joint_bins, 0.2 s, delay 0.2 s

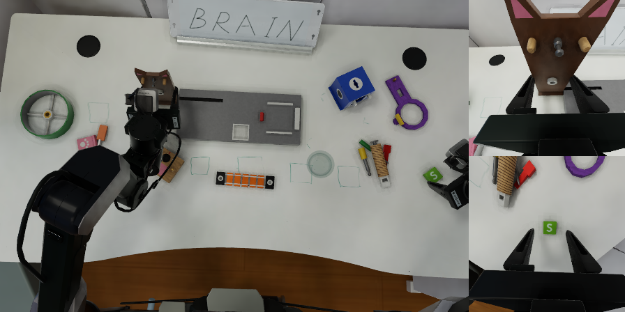R joints -31 117 -52 10 27 -65, 319 -444 52, 34 25 -91, 61 -80 0, 64. L joints -23 134 -43 -74 21 -6, 481 188 83, 92 -2 -38, -2 -100 0, 68. Camera 195 14 951, 17 1 -99, 3 -100 0

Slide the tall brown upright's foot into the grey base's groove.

128 128 128 128 128 128 168 128 129 127 127 126 127 69
